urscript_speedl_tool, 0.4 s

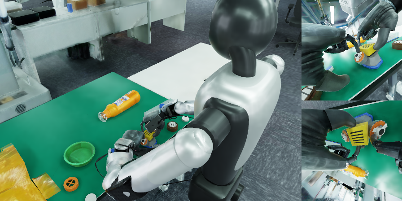R -8 814 858, -15 95 -26, -91 -3 42, 45, tips 47 116 106, 39 148 136, 23 110 67, 1 114 69, -21 114 67. L -39 827 787, 16 92 36, 4 35 -93, 68, tips 68 -91 133, 74 -150 141, 47 -101 73, 25 -111 71, 5 -114 70. Camera 886, 0 58 81, 100 0 0

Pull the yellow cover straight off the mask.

speedl(in_tool([0.016, 0.001, -0.047, 0.00, 0.00, 0.00]), a=5) # right
rq_move(153) # right
set_thumb([0.000, 0.000, 0.000]) # right
set_index([0.000, 0.000, 0.000]) # right
set_middle([0.000, 0.000, 0.000]) # right
set_ring([0.000, 0.000, 0.000]) # right
set_little([0.000, 0.000, 0.000]) # right
speedl(in_tool([0.000, -0.009, -0.016, 0.00, 0.00, 0.00]), a=5) # left
rq_move(78) # left
set_thumb([0.000, 0.000, 0.000]) # left
set_index([0.000, 0.000, 0.000]) # left
set_middle([0.000, 0.000, 0.000]) # left
set_ring([0.000, 0.000, 0.000]) # left
set_little([0.000, 0.000, 0.000]) # left
